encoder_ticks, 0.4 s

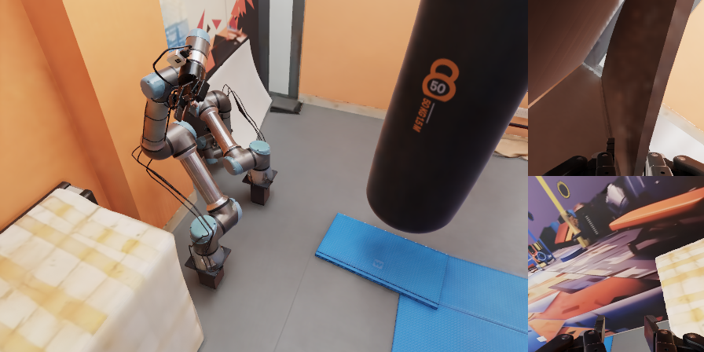R joints 75 -127 63 -85 -140 -124, 87 -411 1055, 33 -88 -33, -86 -13 -49, 45. L joints 237 -25 113 -233 -155 175, -402 702 166, 20 95 -25, 81 -2 59, 26. Camera 614 -1097 1570, -29 69 -67, 92 39 0
2898,600,2759,1085,458,635,45,4744,1765,3334,-604,289,4038,26

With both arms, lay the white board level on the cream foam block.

2898,600,2759,1085,458,635,45,4745,1769,3332,-616,289,4030,0
